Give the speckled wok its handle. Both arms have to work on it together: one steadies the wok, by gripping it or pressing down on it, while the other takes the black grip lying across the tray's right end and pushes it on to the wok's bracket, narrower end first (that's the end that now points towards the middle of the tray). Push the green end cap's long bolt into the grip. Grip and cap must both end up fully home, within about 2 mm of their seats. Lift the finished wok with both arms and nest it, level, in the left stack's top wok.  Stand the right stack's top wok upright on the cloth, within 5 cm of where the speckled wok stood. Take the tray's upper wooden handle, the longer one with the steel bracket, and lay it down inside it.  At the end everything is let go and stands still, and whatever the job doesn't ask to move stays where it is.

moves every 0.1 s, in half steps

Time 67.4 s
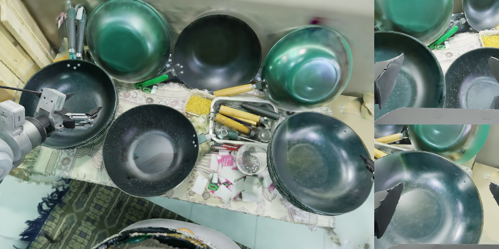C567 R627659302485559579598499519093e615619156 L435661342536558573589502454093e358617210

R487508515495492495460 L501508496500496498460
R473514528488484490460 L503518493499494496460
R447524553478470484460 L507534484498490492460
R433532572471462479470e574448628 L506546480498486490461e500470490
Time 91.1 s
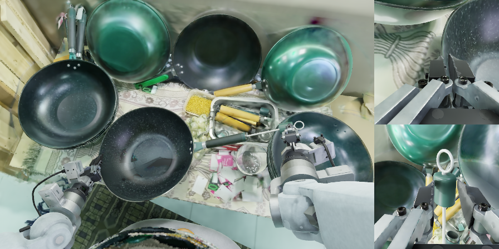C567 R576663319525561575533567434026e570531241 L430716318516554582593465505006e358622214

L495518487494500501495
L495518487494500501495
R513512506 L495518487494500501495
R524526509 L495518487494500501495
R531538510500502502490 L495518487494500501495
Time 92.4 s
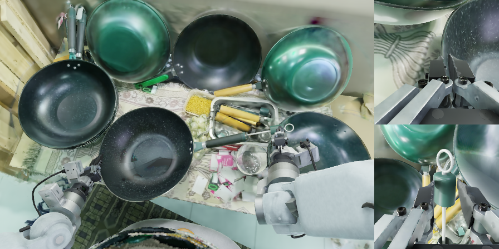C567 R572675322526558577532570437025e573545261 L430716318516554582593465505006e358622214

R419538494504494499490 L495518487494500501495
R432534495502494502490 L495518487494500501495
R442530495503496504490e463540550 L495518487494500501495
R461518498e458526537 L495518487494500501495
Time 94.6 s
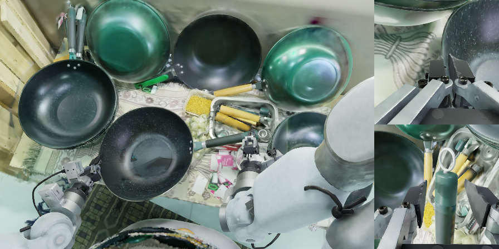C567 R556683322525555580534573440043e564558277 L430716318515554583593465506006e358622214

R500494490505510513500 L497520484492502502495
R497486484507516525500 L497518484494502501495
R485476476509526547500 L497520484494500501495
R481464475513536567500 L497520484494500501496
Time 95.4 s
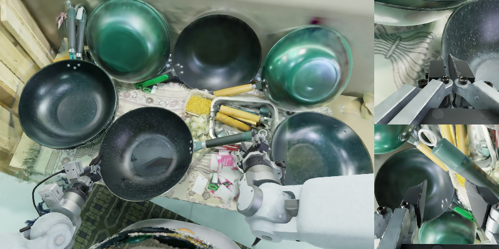C567 R547675318504567574438560449043e603559251 L430716318516554583593465506006e358622214

R470492514489552590500 L497520484492502502495
R474496513485556587500 L497518484494500501495
R469504510480556584500 L497520484494500501496
R472506512477558582500 L497520484494500501495
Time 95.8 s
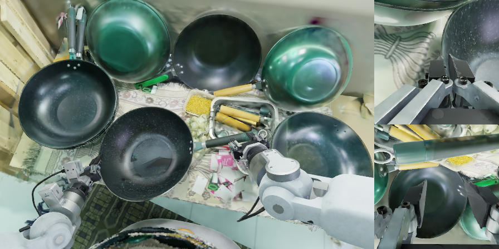C567 R540676319488575565402501481043e619572239 L430716318516554583593465505006e358622214

R469510510470558577500 L497520484494500501496
R469514508462558575500 L497520484494500501496
R468516512454558568500 L497520484492500502495
R468520512447556561500 L497518484492502502496
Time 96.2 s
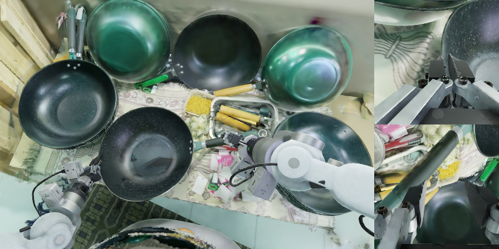C567 R532680318470583548418452531043e624582238 L430716318516554583593465506006e358622214

R466524513441556554500 L497518484494502501496
R468532512434558550500 L497520484494500501496
R470538512428560539500 L497520484494500501496
R470542512425560533500 L497520486494500501496
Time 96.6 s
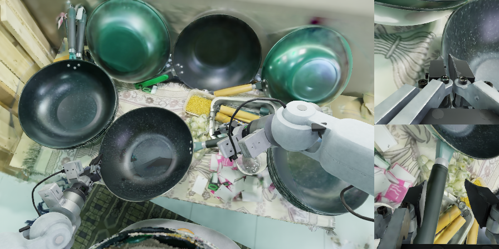C567 R523686318455587519460462583043e621588248 L430716318516554583593464506006e358622214

R468542512430554528500 L497520486494500501496
R474546511433550523500 L497518484495500503496
R469552510456532515500 L497518484495502503496
R467558509477518507500 L497520484492500502496
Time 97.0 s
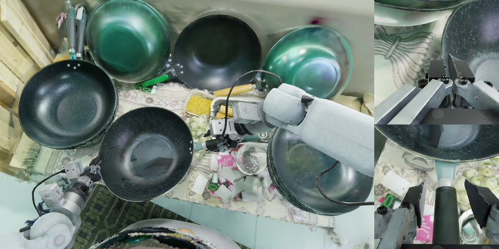C567 R516695320444583499491495599043e616596260 L430716318516554583593465505006e358622214

R465550501488508502500 L497520484492500502496
R473542499 L497520484492500502496
R485524499500500500464 L497520484494500501496
R495510497500500500464 L497520484494500501496
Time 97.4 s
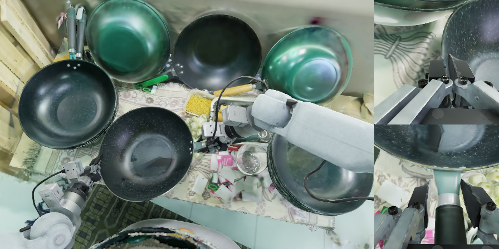C567 R512702320444582498493498600032e613600265 L430716318515554583593465506006e358622214

R500502500500500500475 L497520484494500501496
R502502498500500500479 L497520484492500502495
R500502498500500500479 L497520484492500502495
R500502498500500500479 L497520484492502502495
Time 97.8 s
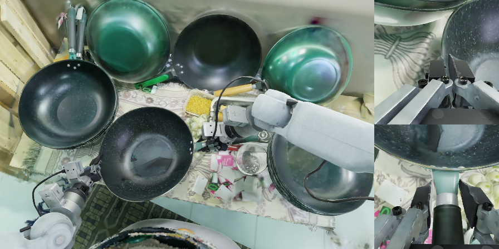C567 R512702320444583498493498600030e613600265 L430716318515554583593465506006e358622214

L497520484494502501495
L497520484494500501495
L495520485494500501496
L497520484492500502496
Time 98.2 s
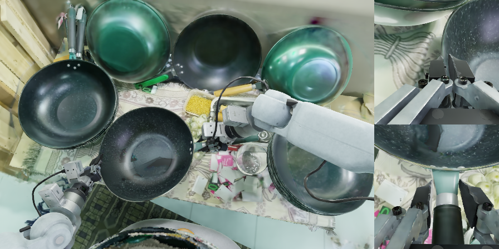C567 R512702320444583498493498600030e613600264 L430716318516554583593465505006e358622214

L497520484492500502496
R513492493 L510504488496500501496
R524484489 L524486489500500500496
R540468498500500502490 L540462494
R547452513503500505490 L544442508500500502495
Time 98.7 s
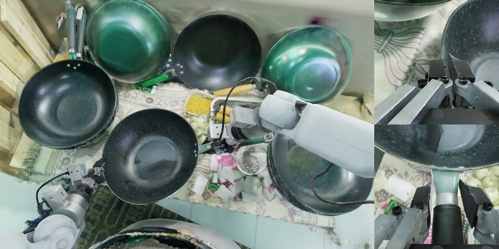C567 R517699318443582497493499600030e615599261 L435713316515556582594466506006e358622214

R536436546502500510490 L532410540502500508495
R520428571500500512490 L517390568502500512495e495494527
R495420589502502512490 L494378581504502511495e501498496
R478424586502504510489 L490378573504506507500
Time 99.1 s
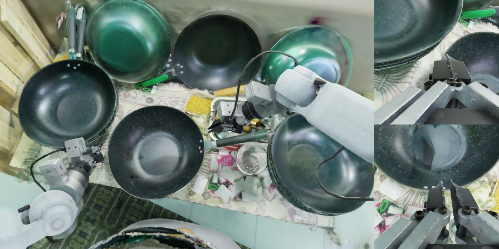C567 R518685330436577496493499600007e614596262 L434693329509558581596475507000e357622217

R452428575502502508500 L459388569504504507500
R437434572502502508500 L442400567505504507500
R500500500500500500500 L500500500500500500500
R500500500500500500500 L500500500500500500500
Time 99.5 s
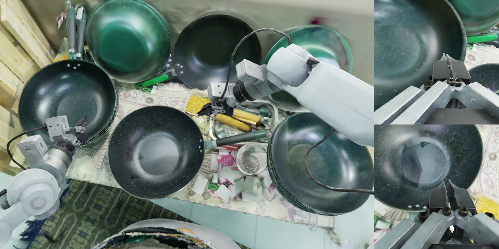C567 R512678337434575497493498600005e609595268 L427683336507558581597478507000e359624211

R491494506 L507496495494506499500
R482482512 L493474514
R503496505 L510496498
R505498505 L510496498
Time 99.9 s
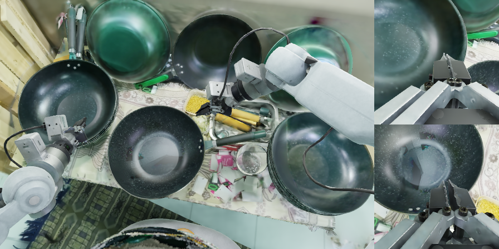C567 R510677338433574496493499600005e609595268 L426681337507559581597478507000e359624210

R505498503 L512496498
R503498504 L512498498
L510498498
L506498501
L504498501
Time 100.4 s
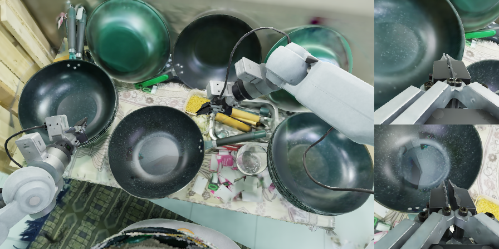C567 R510677338433574497493499600005e609595268 L427681337508558581597478506000e359624211

hold
hold
hold
R518502498496498491537 L507506495500500500528
R534504497495498483537 L512514487502500500528
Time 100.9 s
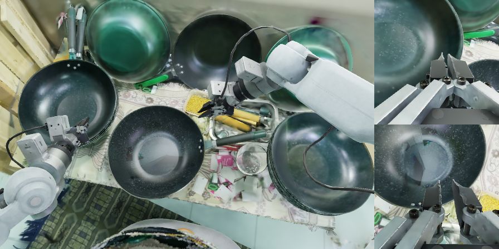C567 R513677337436577494493501600023e607593269 L428681337508558581597478506012e359623212

R562506502492496469528 L522526475502498500523
R585512497485494456510 L530536466500496498508
R604510502481494447500 L540550455497496496500
R616512501480492441500 L543560449499496496500
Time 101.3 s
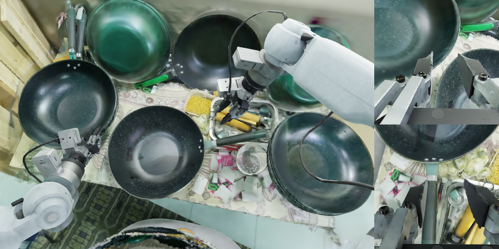C567 R531680336466592481490517598041e598585274 L434689330506556583597476509028e357621219

R620518501482492438500 L534566446499494496500
R620526499479492437500 L524572444499494494500
R600538492480494441500e396478549 L509568453499494496500
R582548490483494444500e391492548 L499562462500494498500e510568449
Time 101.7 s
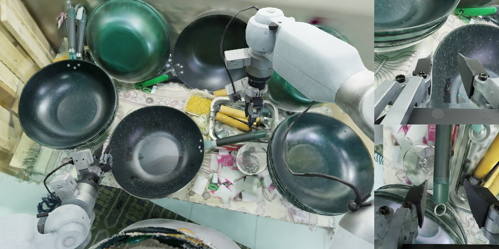C567 R554687334509594466496534594041e581579283 L439701320505555584595473512028e356621233

R565540487486494458500 L497544474499494496500e512566428
R541530492491496473500 L494534481498494498500
R524514495495498487500 L496516491
R506506499 L497508495
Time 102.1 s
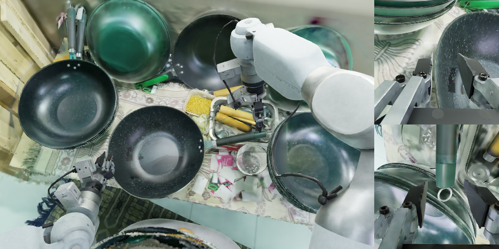C567 R561692332525589461500540592041e569580288 L439706317503555583595471515028e358630223

hold
hold
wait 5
R503512495498502498500 L500510502
R506524489 L500518502
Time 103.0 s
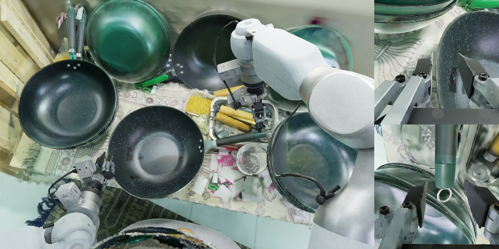C567 R561693332525588460501541591041e568581289 L438707317503555583595471516028e359631222

R509536484496504499500 L499526504
R511540482496506499500 L499532506
R511536486 L499528504
R510528488 L501522504
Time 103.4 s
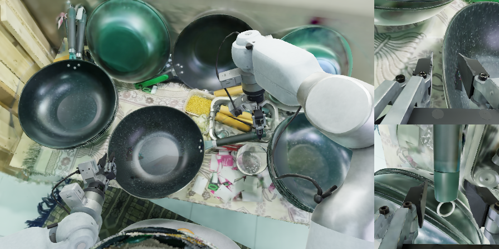C567 R563700329525587458503543590041e569585290 L438713318503555583595472516028e360636220

R505514493500500500469 L500512502500500500472
R503506495500500500469 L500504502500500500472
R502500500500500500477 L494500501502500500482
R502498500500500500482 L485500499500500500495
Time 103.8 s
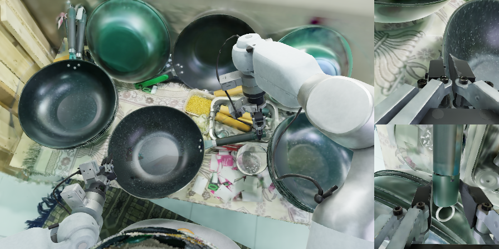C567 R563702328525587458503543590029e570585290 L439714318504555584594471515007e360636219

R502496500500500500482 L475500499500500500495
R504496499500500500482 L471500500500498502495e492470500
R504494499 L473504499e496480493
R502494500 L477504498
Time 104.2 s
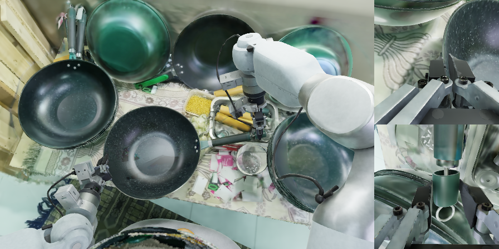C567 R563701328525587458503543590029e570585289 L435714317504555584594471515006e359631220

R502496500 L484504499
L488502500
L492502502
L492502502
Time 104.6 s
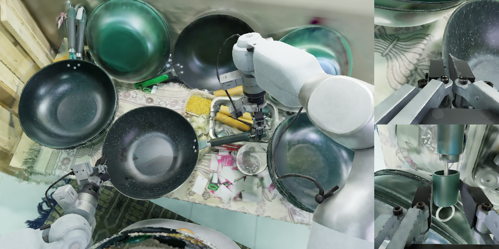C567 R563701328525587458503543590029e570585289 L434714317504555584595471515006e358630220

L494502501
L494502501
L494504501
L494502501
L496502501
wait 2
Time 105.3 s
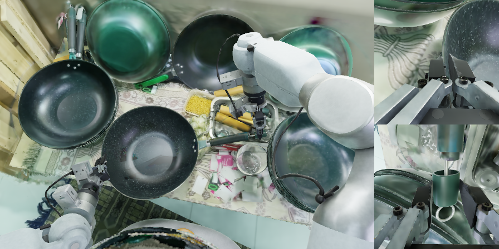C567 R563701328525587458503543590029e570584289 L434714318503555584595471515007e358630221

hold
R498500500508498500490
R496500503516496501490
R491500504531490502490
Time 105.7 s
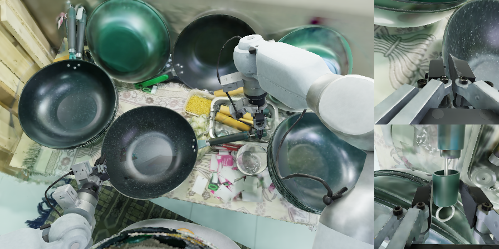C567 R563701329525591467501534594029e574580286 L433714318503555584595471516007e358630221

R485502505544486504490
R477502496550482506490
R478504490552480506490
R479502488553482508490
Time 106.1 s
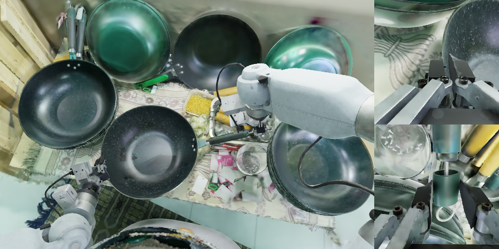C567 R562701332524597507490495599029e588569274 L433714318503555584595472516007e358630221

R479502488553482508490
R483502487550482506490e553492451
R483504487546484505490e512474469
R489504486531488504490
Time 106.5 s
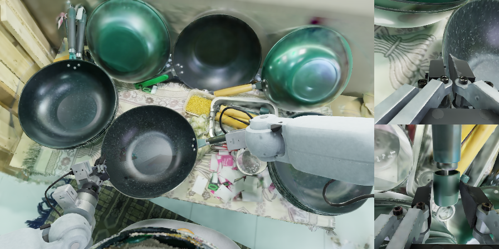C567 R560701332517588544481459589029e598567265 L433714318503555584595472516006e358630221

R499504486520492500490
R499500494511496502514e490490500
R497502495502498500514
R498502498500500500511
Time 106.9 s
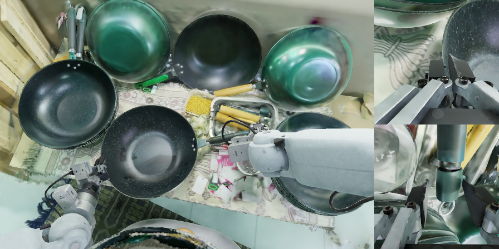C567 R560701331516585550479454586039e598565264 L433714318503555584595472516006e358630221

R496500503
R496500503
R496500503
hold
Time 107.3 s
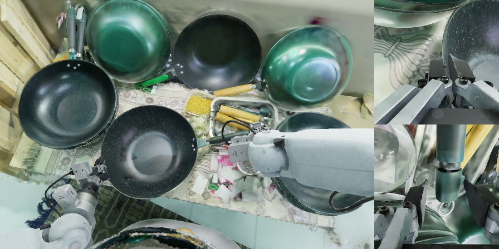C567 R560701331516585550479453586041e597565265 L433714318503555584595472516006e358630221

R475506499
R456512496498498502500
R446514496499496504500
R449514498499498504500e457496531
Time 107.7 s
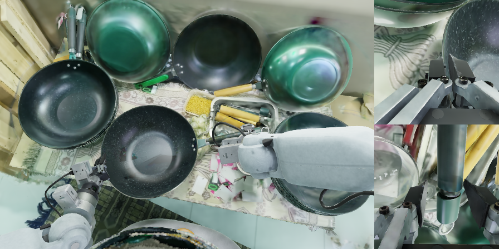C567 R551703330513586549480454586041e594566269 L433714318503555584595472516006e358630221

R469508500500498502469e467494521
R493500504502498500469
R504500499500500500477
R502502498500500500486
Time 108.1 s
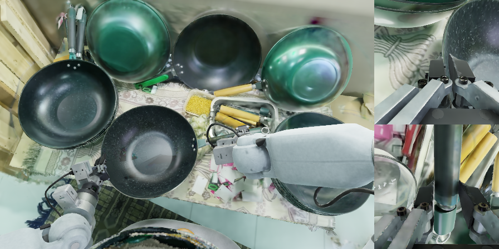C567 R549704331512586550479453586025e590566271 L433714318503555584595472516006e358630221

R502502498500500500486
R502502498500500500486
R508500498
R512498500
R516496501e469468498
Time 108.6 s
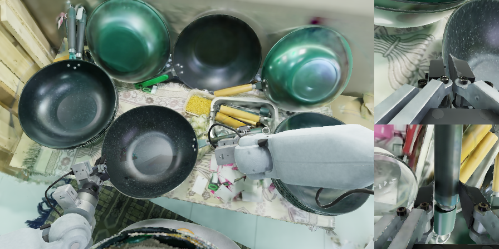C567 R549704330511586550479453586025e590565270 L434714318503555584595471515006e358630221

R521496502e457460500
R523494504
R521494504 L496500501
R509496504e478484500 L496500501
